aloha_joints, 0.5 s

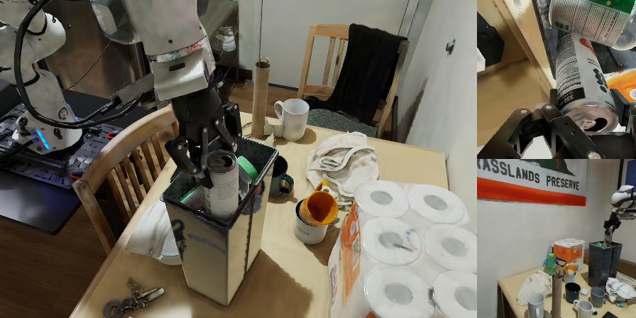R joints -15 26 -13 -73 8 117 -9, 705 -318 437, 31 -12 -94, 35 94 -1, 58. Camera 871 -717 891, -23 68 -70, 95 33 1
[-0.256, 0.447, -0.234, -1.268, 0.145, 2.043, -0.160, 0.66]

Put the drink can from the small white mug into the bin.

[-0.246, 0.442, -0.243, -1.282, 0.133, 2.053, -0.161, 0.65]
